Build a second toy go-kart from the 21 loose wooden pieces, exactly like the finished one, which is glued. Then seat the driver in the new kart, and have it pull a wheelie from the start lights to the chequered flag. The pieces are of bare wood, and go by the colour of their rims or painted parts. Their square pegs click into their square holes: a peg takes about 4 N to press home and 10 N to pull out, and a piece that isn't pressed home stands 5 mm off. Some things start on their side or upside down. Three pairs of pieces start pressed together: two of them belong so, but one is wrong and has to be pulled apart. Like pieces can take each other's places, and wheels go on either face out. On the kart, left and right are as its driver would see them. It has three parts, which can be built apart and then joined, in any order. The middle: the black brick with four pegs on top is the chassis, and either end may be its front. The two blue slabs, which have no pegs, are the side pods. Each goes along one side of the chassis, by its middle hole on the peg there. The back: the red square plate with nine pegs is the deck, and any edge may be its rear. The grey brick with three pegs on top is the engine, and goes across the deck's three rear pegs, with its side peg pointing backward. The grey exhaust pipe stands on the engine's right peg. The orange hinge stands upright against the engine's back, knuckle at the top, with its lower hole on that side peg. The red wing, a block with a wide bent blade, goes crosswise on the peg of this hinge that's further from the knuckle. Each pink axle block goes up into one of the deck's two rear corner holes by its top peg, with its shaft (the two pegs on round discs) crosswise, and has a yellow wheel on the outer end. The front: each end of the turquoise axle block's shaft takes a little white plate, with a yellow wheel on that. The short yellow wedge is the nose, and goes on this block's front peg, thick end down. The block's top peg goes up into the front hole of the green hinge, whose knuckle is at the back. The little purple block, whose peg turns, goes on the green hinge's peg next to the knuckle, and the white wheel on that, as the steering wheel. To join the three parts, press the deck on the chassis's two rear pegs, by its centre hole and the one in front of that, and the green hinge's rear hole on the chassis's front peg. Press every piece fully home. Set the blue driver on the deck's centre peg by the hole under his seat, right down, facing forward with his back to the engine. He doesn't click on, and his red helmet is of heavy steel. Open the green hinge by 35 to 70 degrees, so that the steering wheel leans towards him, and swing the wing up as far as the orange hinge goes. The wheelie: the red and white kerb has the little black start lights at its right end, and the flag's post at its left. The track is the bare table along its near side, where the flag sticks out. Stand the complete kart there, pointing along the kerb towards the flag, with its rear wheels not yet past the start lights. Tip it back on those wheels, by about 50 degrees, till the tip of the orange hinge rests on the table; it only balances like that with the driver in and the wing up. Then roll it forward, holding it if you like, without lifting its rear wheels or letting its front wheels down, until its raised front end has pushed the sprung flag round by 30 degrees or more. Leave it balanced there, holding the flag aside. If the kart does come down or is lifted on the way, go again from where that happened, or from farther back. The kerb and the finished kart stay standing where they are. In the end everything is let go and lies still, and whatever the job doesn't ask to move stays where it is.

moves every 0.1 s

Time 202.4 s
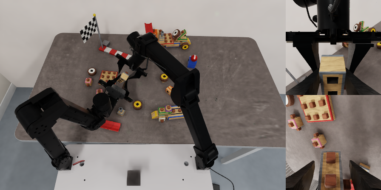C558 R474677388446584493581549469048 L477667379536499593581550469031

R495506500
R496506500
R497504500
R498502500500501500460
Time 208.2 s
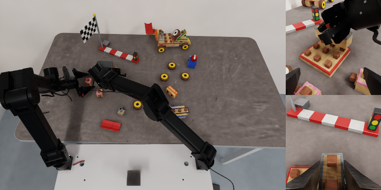C558 R457697416509551585599499490031 L430694394582535546548501412088

R499504500
R499505500
R500504500
R500503500
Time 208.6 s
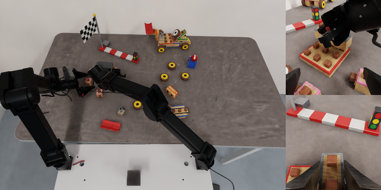C558 R457698416509551586599499490031 L430695394582535546548501412088

R501503500
R501505500
R501505500
R501504500
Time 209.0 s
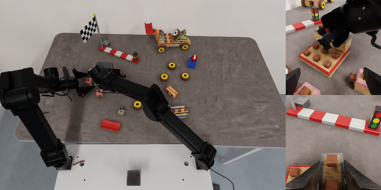C558 R457699416509551586599499490031 L430694394582534545548501412088

R501505500499501499490
R500505500
R501504500
R501503499
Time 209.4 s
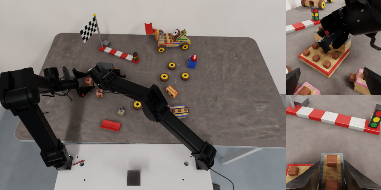C558 R457700416510551585599498489031 L430694394582534545548500412088

R501502500
R501502500
hold
R501509498498499499490
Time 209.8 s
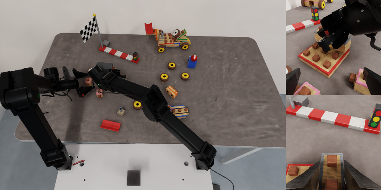C558 R457700416510551585599498489031 L430694394582534545548500412088

R502516496496499498490
R503525492493497497490
R504536488489496495490
R505545485486495493490
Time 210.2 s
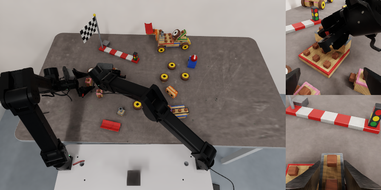C558 R457700416510551586599499489031 L430694394582534545548500412088

R507556481483494491490
R508562478480493490490
R510568475478493489490
R511574472476492488490
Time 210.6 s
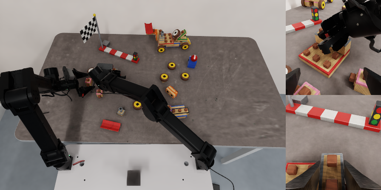C558 R457701416510552585599499489031 L430694394582534545548500412088

R511569472477492489490
R500500500500500500490
R500500500500500500490
R503512497498500498490
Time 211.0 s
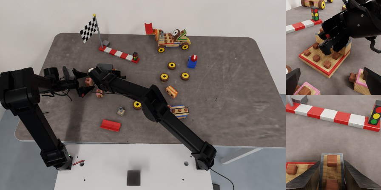C558 R457701415511551585599499488031 L430694394582534545548500412088

R502511497497499498490
R502512497497499498490
R502512497497499498490
R502511497497499498514
R502511497497499498513
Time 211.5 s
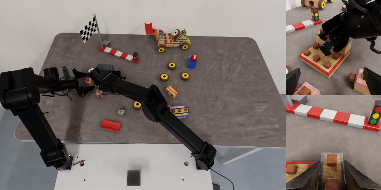C558 R458702415511551585599497488037 L430694394582534545548500412088

R502511497497499498510
R500503500
R499503500
R499503500
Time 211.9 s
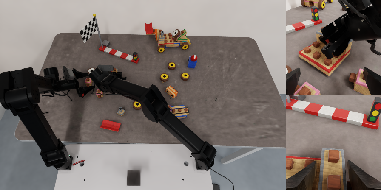C558 R458703415512552585599496488043 L430694394582534545548500412088

R497497491 L501500503498499501500
R496491482 L502501506496499501500
R507482487497499499500 L503503510493498502500
R517474496496499498500 L503504510491496503500
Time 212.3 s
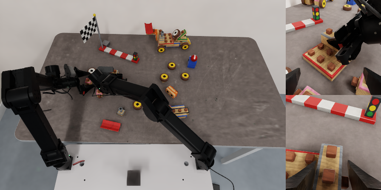C558 R459703410512555582599494490043 L431694396582536544548497412088

R521473506498501498500 L502504508492496503500
R529470513499502497500 L502504509492496503492
R532471513499501497500 L503504510492496504492
R534470513498501496500 L504504511491496504500
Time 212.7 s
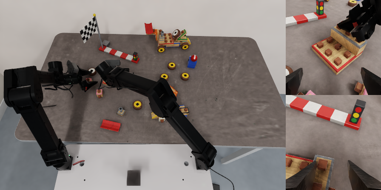C558 R471697413513562577599489491043 L433695400579544543552489415080

R521475511 L502504507493497503500
R521477508500501498500 L502504506493496503488
R525476506499500498500 L502503508492496504489
R532470509499500498500 L504502511491495505494
